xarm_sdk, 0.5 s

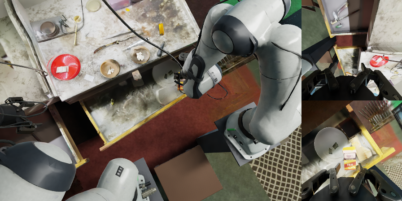R 363 -217 -125, 4 0 -100, -50 -87 -2, 68. L 419 491 168, 1 -41 -91, 100 3 0, 88. Camera 68 143 1021, 23 -11 -97, -44 -90 0
right.set_servo_cartesian([362.6, -217.2, -125.0, -178.9, -2.3, -30.1])
right.set_gripper_position(661)
left.set_servo_cartesian([419.5, 491.3, 167.8, 179.9, 24.0, 91.9])
left.set_gripper_position(850)

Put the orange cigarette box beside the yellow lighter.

right.set_servo_cartesian([367.8, -217.4, -177.2, -177.3, -2.6, -30.7])
right.set_gripper_position(655)
left.set_gripper_position(846)
